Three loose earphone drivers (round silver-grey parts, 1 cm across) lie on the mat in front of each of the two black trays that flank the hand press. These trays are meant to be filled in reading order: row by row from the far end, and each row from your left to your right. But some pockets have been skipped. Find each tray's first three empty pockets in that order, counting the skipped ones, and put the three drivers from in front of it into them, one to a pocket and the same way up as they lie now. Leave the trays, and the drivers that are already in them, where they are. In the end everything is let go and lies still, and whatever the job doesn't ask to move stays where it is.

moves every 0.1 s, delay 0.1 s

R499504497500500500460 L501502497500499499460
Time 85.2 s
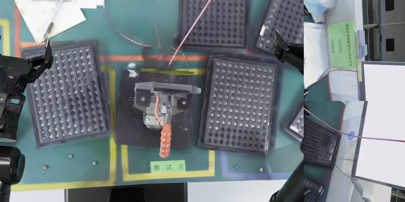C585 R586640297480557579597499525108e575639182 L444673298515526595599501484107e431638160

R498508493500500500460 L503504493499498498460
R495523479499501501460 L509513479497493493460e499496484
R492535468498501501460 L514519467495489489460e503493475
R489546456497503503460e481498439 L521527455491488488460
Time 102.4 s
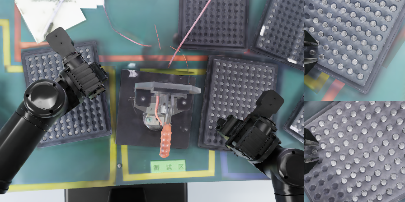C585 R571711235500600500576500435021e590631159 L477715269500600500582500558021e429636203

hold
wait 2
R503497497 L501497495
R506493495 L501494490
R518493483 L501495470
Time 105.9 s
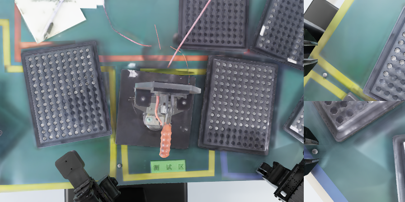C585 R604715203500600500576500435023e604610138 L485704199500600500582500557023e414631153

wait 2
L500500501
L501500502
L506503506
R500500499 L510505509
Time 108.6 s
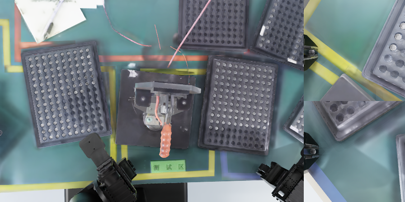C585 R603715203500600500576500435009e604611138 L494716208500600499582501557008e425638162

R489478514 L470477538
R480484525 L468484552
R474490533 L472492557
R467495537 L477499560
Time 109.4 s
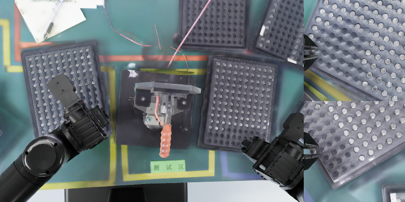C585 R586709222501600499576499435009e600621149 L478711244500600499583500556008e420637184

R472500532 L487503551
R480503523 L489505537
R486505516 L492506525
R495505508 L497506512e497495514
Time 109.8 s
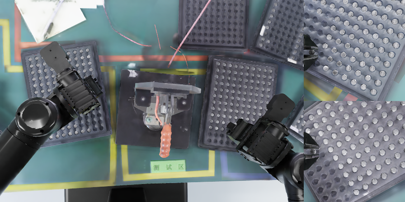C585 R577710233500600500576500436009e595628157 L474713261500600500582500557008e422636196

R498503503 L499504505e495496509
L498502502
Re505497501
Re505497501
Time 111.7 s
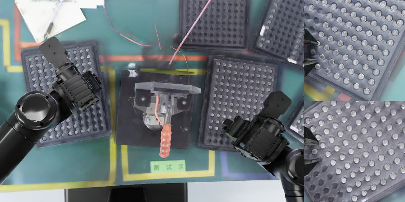C585 R576711234500600500576500436023e596628159 L473715263500600500582500557023e421635199

hold
R496480496500500500516 L503480495500500500516
R493459493500500500516 L506459491500500500516
R490463487501500500512 L514462485501500499512
R486477480e507487480 L518476480
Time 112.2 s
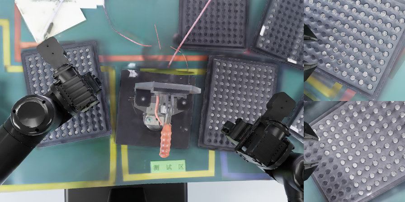C585 R574702232500600500577500436037e596627156 L475705261499600500582501557037e420635198

R488491481e510488486 L514490481e493499496
R493498487 L509496488
R497500494 L503499496
R499500498 L502499499
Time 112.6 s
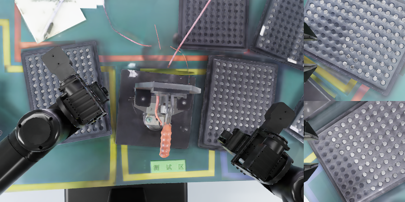C585 R570697227499600500577501436040e598623151 L479701255500600500582500557039e418635196

hold
hold
hold
hold
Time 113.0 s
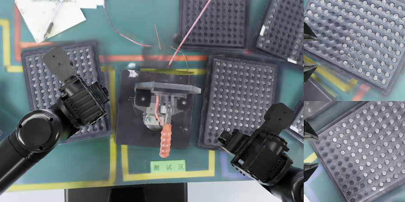C585 R570697227499600500577501436040e598623150 L479701255500600500582500557039e418635196

hold
hold
hold
hold
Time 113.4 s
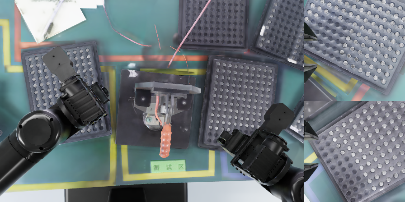C585 R570697227500600500577500436040e598623150 L479701255500600500582500557039e418635195

hold
hold
hold
hold
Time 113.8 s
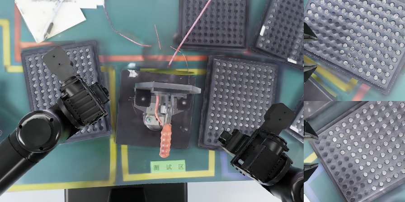C585 R570698227500600500577500436040e598623150 L479701255500600500582500557039e418635195

done
